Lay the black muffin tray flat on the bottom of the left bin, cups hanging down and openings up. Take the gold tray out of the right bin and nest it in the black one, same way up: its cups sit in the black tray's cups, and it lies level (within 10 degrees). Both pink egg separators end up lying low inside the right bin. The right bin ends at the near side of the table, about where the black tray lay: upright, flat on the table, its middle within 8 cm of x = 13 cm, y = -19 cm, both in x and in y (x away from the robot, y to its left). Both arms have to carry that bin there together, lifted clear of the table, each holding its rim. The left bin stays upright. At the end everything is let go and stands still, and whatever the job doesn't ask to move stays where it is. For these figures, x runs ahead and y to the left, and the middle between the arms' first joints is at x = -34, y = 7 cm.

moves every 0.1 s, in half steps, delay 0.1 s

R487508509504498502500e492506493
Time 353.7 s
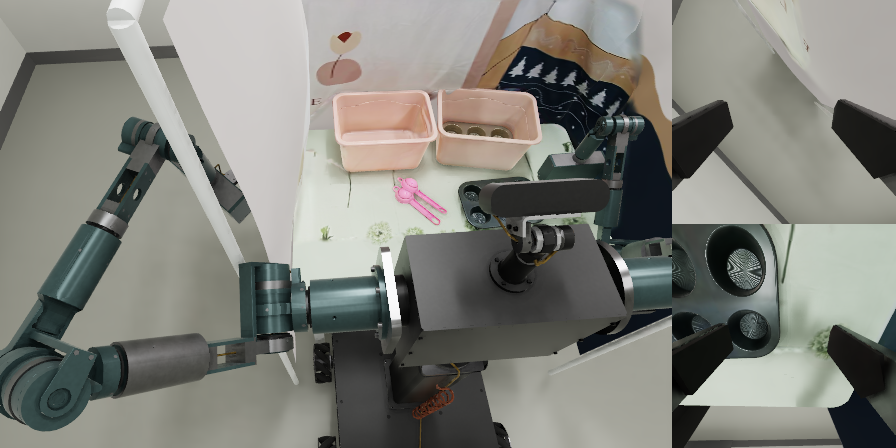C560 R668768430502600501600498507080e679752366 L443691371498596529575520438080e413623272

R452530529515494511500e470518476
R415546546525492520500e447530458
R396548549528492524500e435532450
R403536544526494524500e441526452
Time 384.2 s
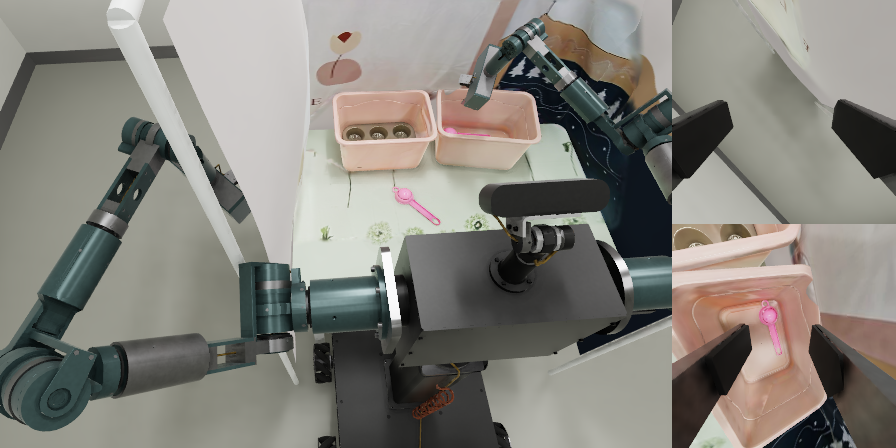C560 R598734488496592538534465587048e665688407 L443691371498596529575520438080e413623272

R415554362477524516500e446618474
R441538370479532517500e444618464
R467524392481538517500e451604459
R485516419485536515500e460580461
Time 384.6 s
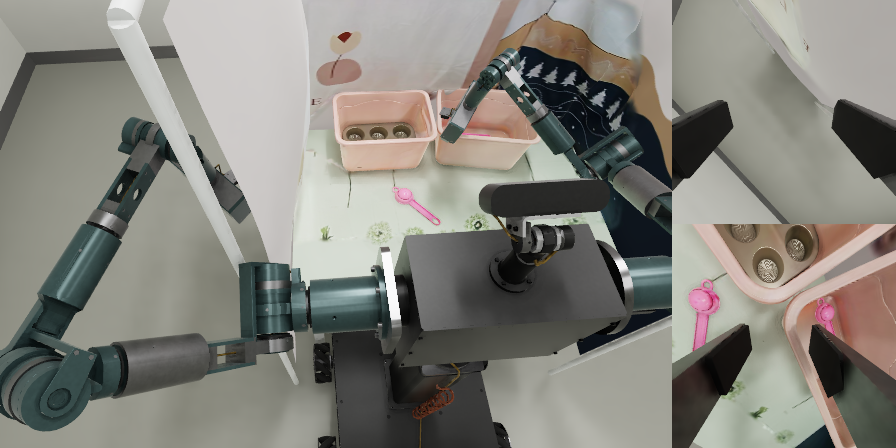C560 R585742461493596525558483580048e655709402 L443691371498596529575520438080e413623272

R495510452491522509500e476548474
R497506482496508504500e491518489
hold
hold
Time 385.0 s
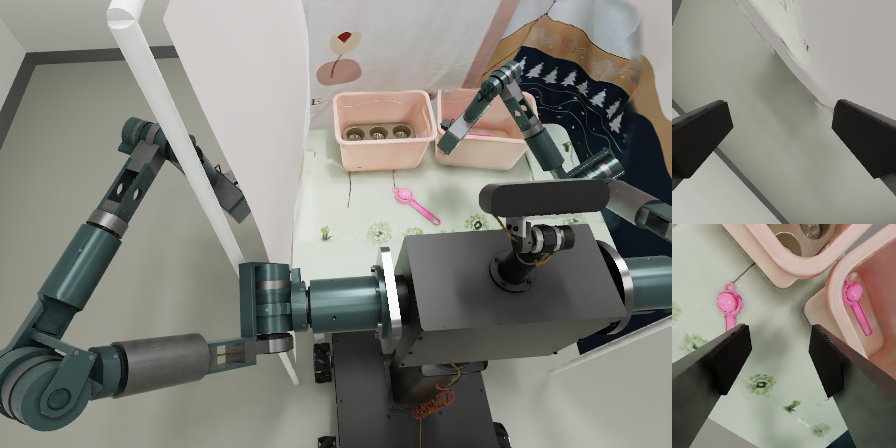C560 R585744455492597522566489574048e650719396 L443691371498596529575520438080e413623272

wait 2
R480550477490504497500e479520485
R433654417472512492500e432562443
R401720355461516487500e402586407
R415674360469510490500e417566416
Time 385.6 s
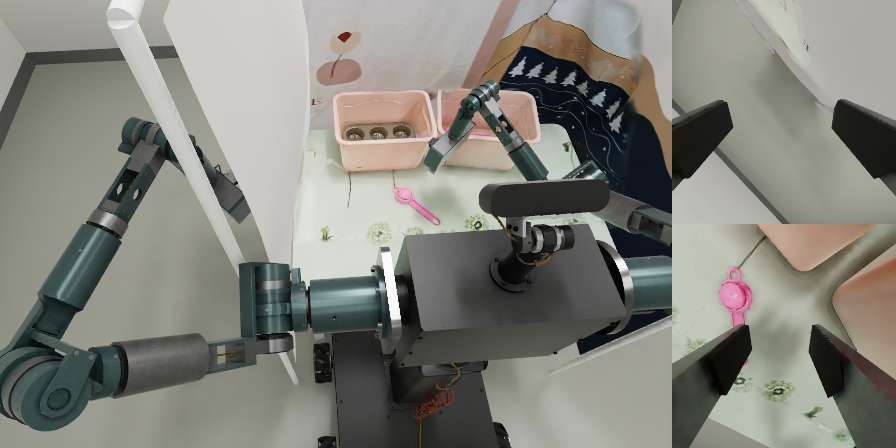C560 R574771439499600506572497569048e642725390 L443691371498596529575520438080e413623272

R459572429486502497500e463526459
R489512483
hold
hold
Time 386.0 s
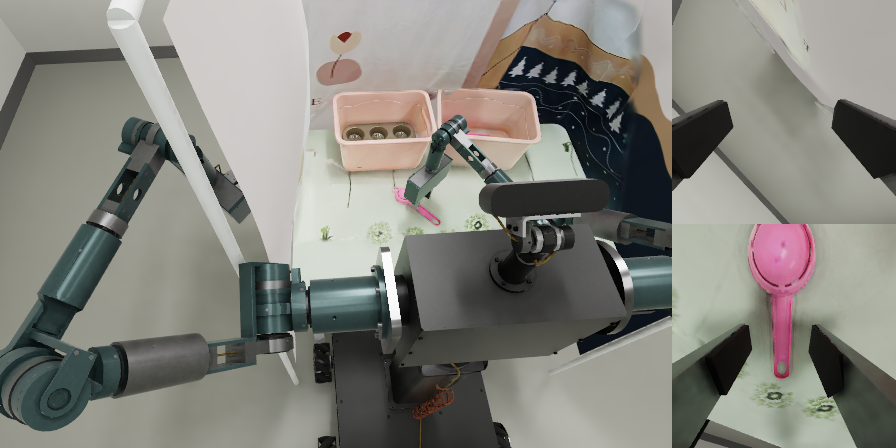C560 R568781430500600500573500569048e635732381 L443691371498596529575520438080e413623272

hold
R500522500e502506496
R502566500e505518486
R504574496e507520484
R504536494e503510492
R502506498
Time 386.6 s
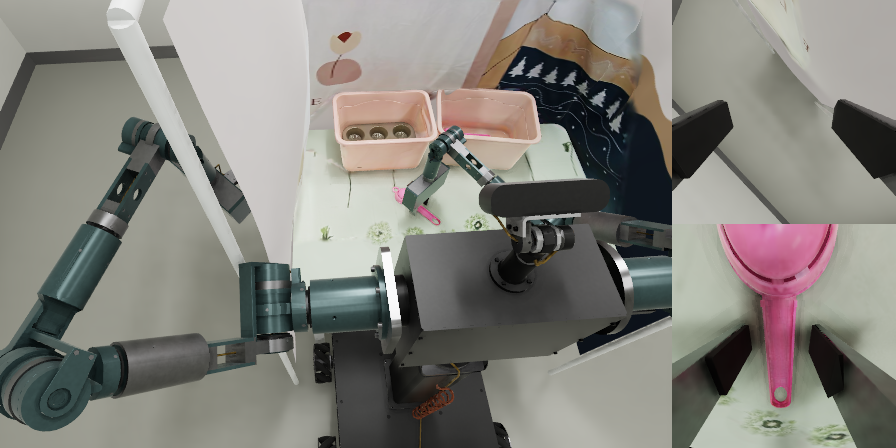C560 R569791430500600500573500568048e635734380 L443691371498596529575520438080e413623272

hold
hold
hold
R500502500500500500460
R500502500500500500460
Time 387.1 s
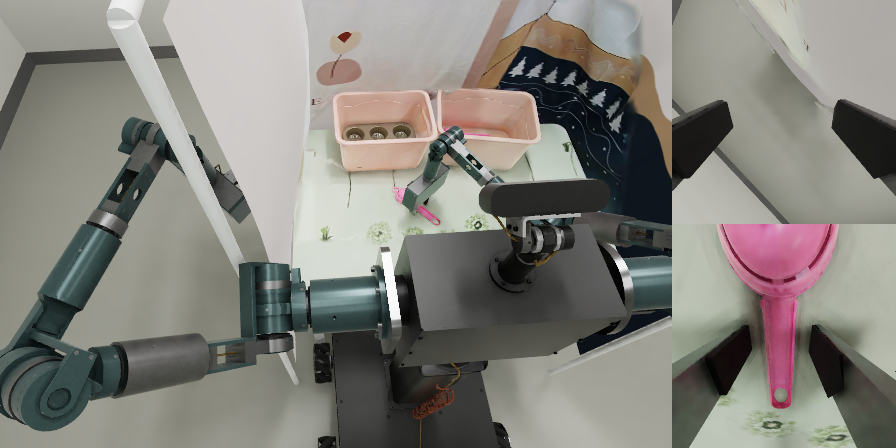C560 R569791431500600501573499569027e635734379 L443691371498596529575520438080e413623272

R500500498498500500473
R500500498498500500478
R500500500500500500478
R500502500500500500478
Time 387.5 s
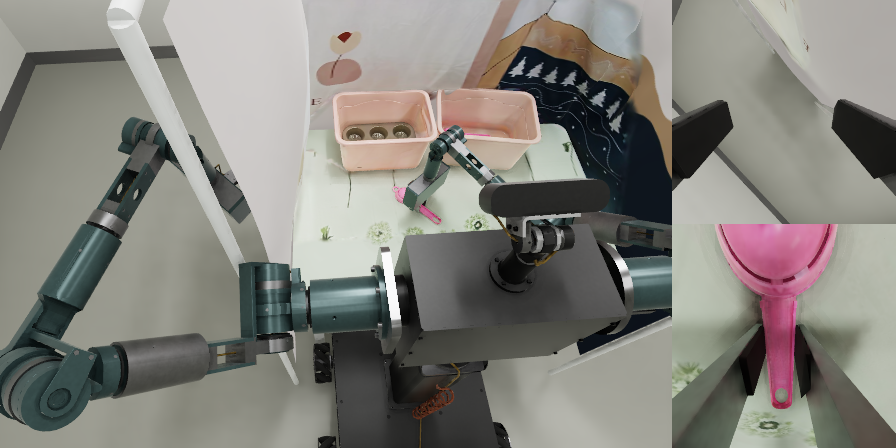C560 R569791431500600500573500569022e636732382 L443691371498596529575520438080e413623272

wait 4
R509474511502494498490e501490512
R529404542504480494490e507460541
R548328567509464493490e514426567
R558290566511458493490e519406575
R555302548511462493490e520408565
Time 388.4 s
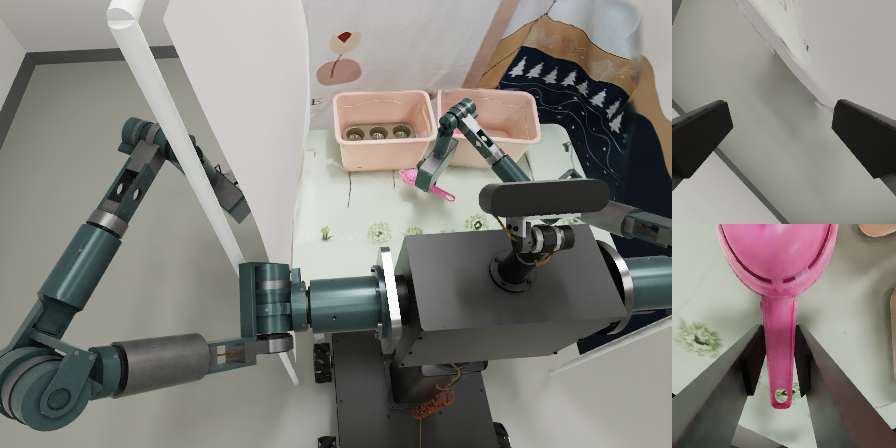C560 R578760441505600504553494584022e638723390 L443691371498596529575520438080e413623272

R538368527508476495490e513436541
R515444511504490496490e505472516
R502488504
hold
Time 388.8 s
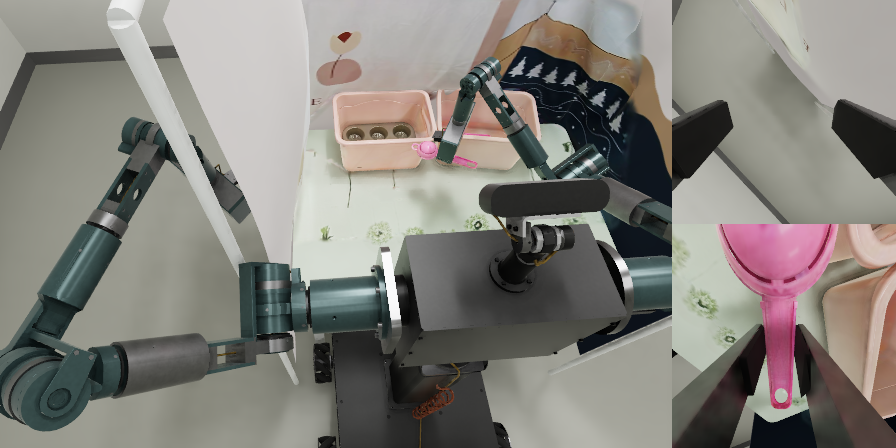C560 R583743444507599508543490590022e640712397 L443691371498596529575520438080e413623272

hold
hold
R511500517502498500490e512494507
R538500561504488500490e538472525
R575494609506480498490e569444541
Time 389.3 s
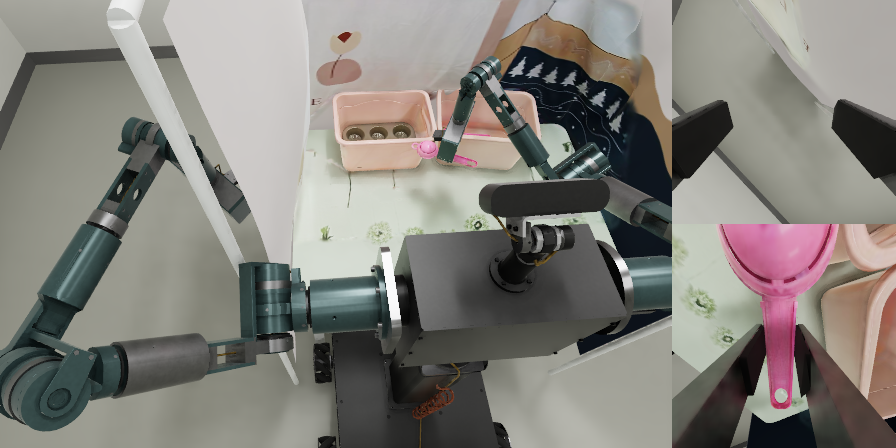C560 R586743449506599510538489592022e645708399 L443691371498596529575520438080e413623272

R605480639506480498490e587424546
R624462647508484503490e592414538
R618454622510490505490e582426526
R587464580510496503490e555452514
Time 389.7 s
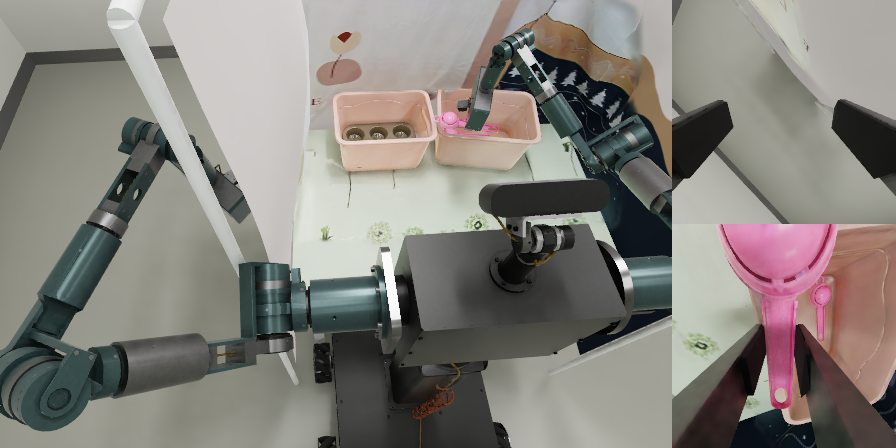C560 R609737478502599516526484595022e659696406 L443691371498596529575520438080e413623272

R540484533e526480504
R508496507
hold
hold
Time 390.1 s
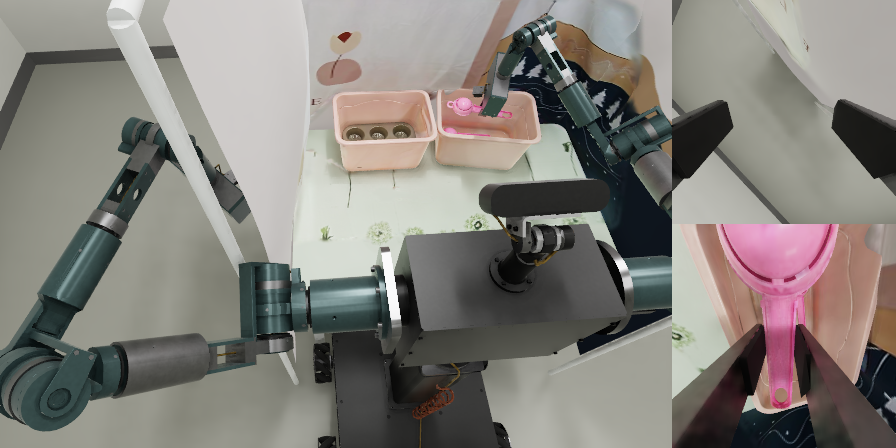C560 R614735482502598518526482595022e664692407 L443691371498596529575520438080e413623272

hold
R504512506498498502490e500504500
R512546525498494502490e498512498
R525590542498492504490e496524496
R539628549496488504490e496534494
R553652542496486500490e493538491
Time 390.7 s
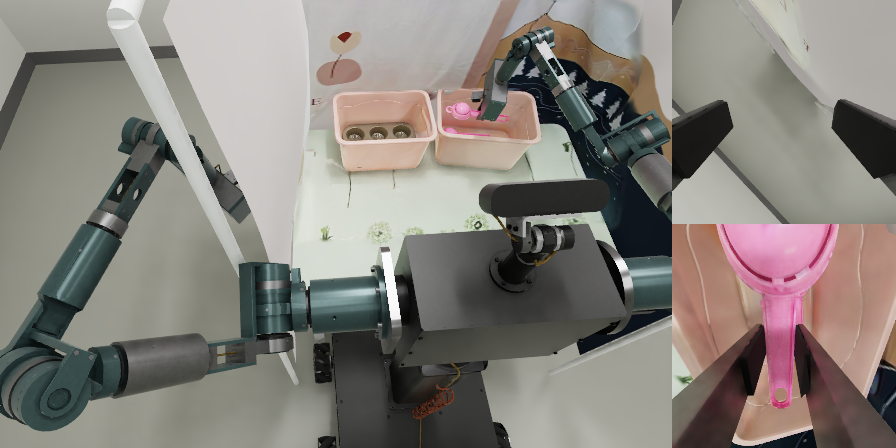C560 R619753491498598517519483597022e664696406 L443691371498596529575520438080e413623272

R564662528496486498490e495540490
R563652512496486496490e495534490
R554624500496490496490e495526492
R534578494496494498490e496516496
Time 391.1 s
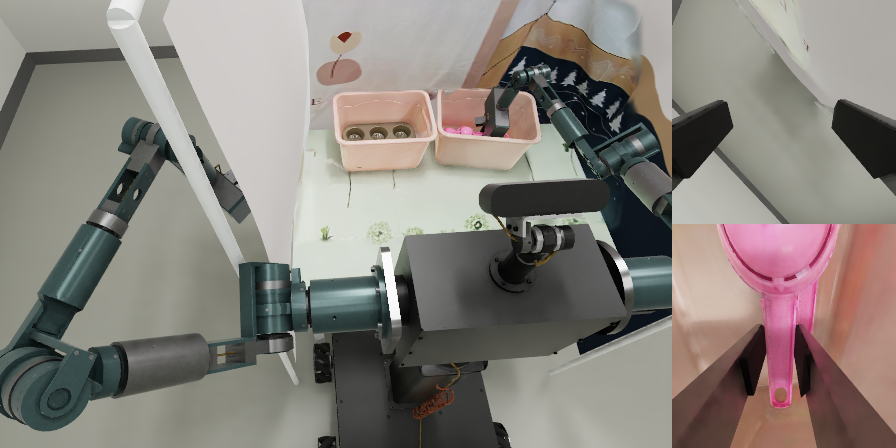C560 R632784495499599515509485598022e663702405 L443691371498596529575520438080e413623272

R512530495e498506498
R500504498
hold
hold
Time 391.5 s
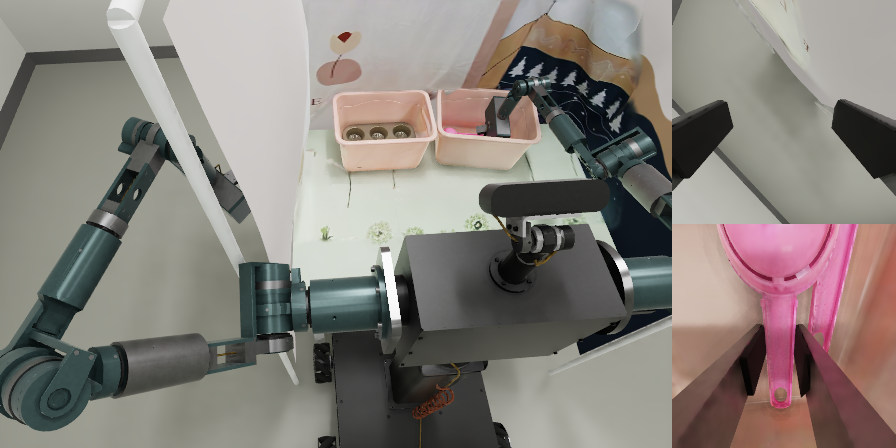C560 R633788495499599514507486599022e662704404 L443691371498596529575520438080e413623272

hold
hold
R500500500500500500527
R502500500500500500527
R500500500500500500515
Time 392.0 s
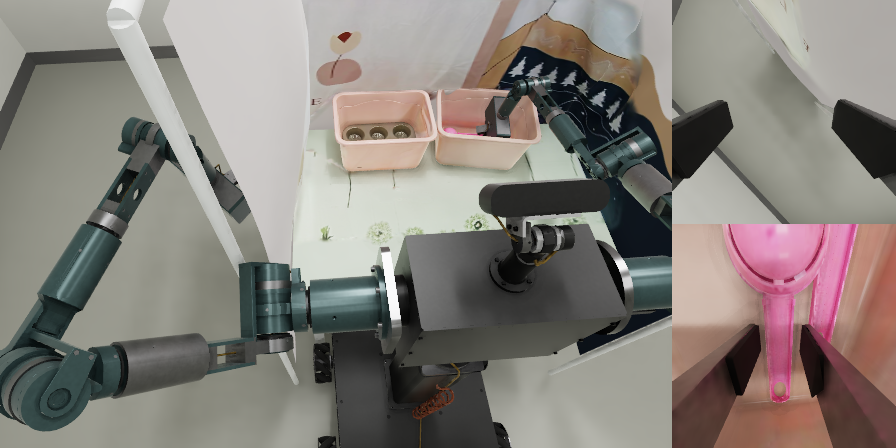C560 R633788495499599514507486599048e662703404 L443691371498596529575520438080e413623272

hold
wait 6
R496474500498510500500e494490504
R484414495490530503500e477460511
R475374488486542505500e463438516
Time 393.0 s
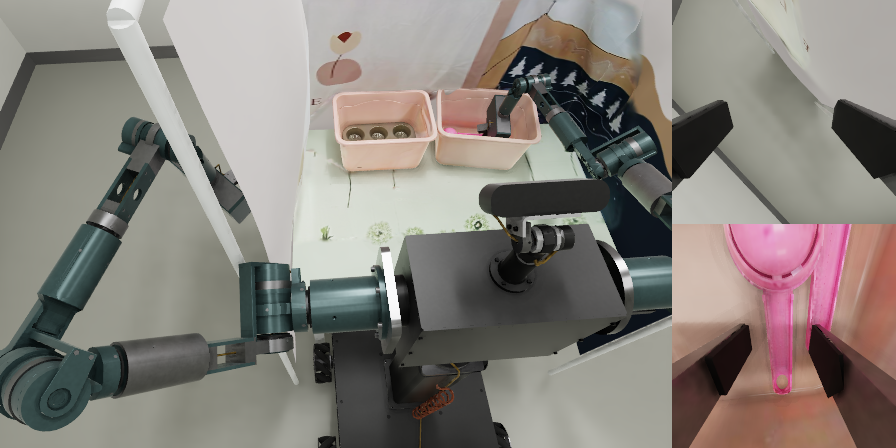C560 R633780494501599510518490598048e661700405 L443691371498596529575520438080e413623272

R477398486490534503500e473450510
R486454497496514504500e488478503
R498490502
hold
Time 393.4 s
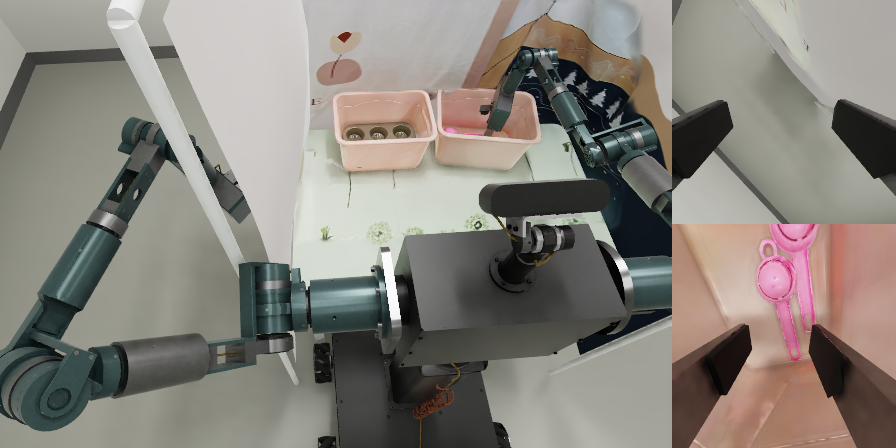C560 R630766492499600506533495594048e656693407 L443691371498596529575520438080e413623272

hold
hold
R496496502502504500500e500508498
R489482509506514502500e498512498
R485464521507526509500e494512498
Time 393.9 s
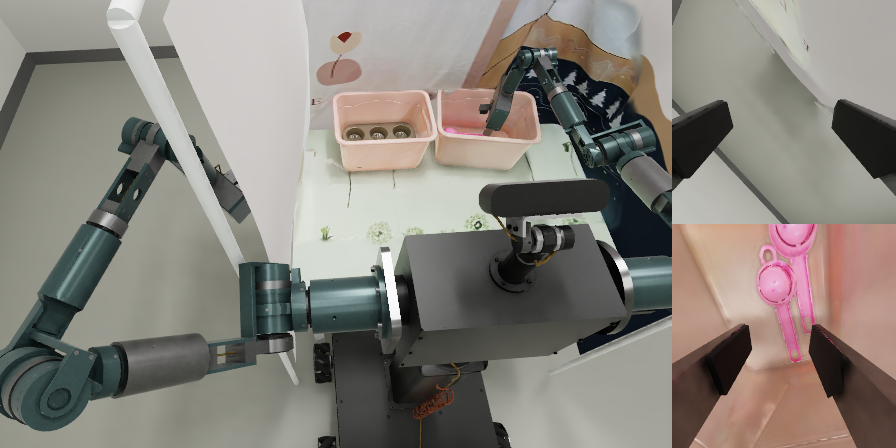C560 R628765493499600508538493592048e655694406 L443691371498596529575520438080e413623272

R488448529511540513500e488514497
R500434536513554517500e492520495
R527432540513566519500e490520497
R552432538512576523500e490524495
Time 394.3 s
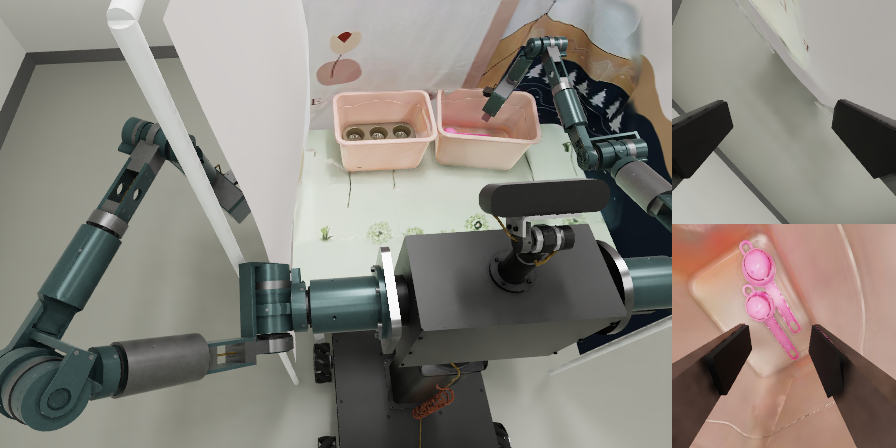C560 R630751501493598519572492569048e654698406 L443691371498596529575520438080e413623272

R580444527509580523500e492524495
R601456517505582522500e494520496
R608474503503578520500e496520496
R603488491501568516500e496520496
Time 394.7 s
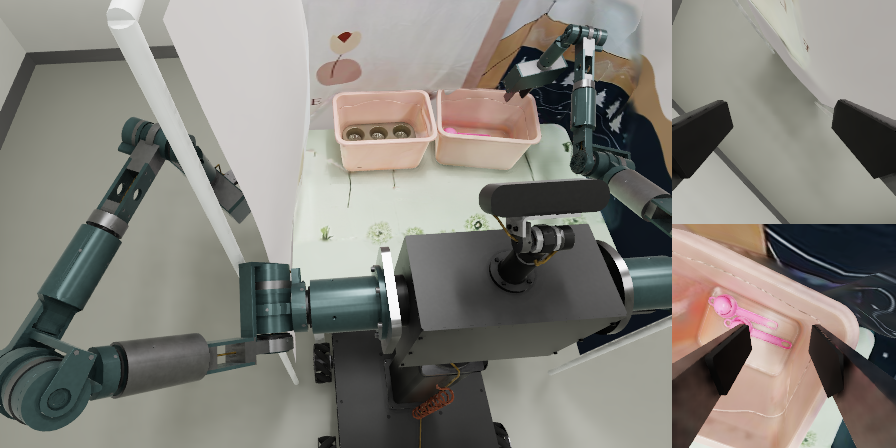C560 R651741505493596528599503514048e652702405 L443691371498596529575520438080e413623272

R583498488497552512500e498512498
R549502489497532508500e500506500
R518500495500512504500e500504498
hold
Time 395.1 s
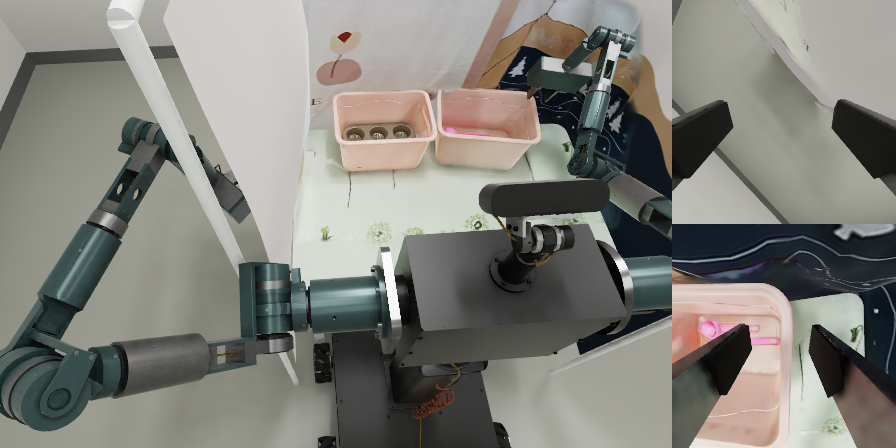C560 R663741503494596529599510488048e652704405 L443691371498596529575520438080e413623272

hold
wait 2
R500528500e498516494
R498578500e497542484
R498588496e497546482
